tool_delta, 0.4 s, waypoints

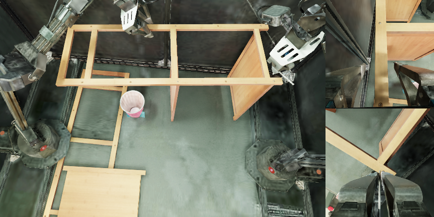R 323 495 322, -1 100 2, 81 0 58, 3. L -35 555 521, 63 77 0, 1 -1 -100, 50. Camera 890, 1 93 38, 100 -1 0

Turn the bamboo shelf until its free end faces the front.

R489508507500497500497 L500500500500500500501
